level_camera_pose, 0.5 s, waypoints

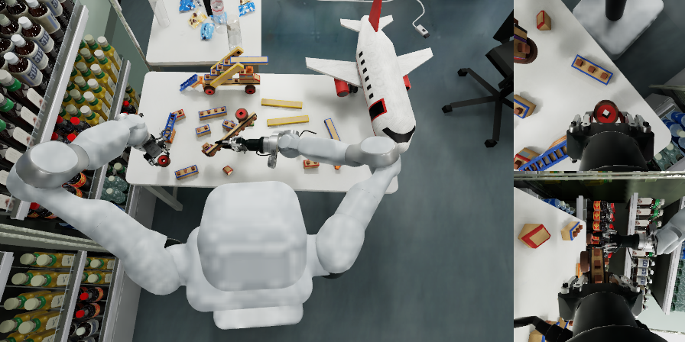R -164 1094 486, -98 16 10, -17 -99 -2, 31. L -402 1154 438, 3 100 0, -66 2 -75, 51. Camera 1216, -1 95 32, 100 1 0
R459774372402516510483401498031 L400789360503600500434502425051

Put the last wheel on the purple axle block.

R459774372402516510483401498000 L434763366513599502460507408010
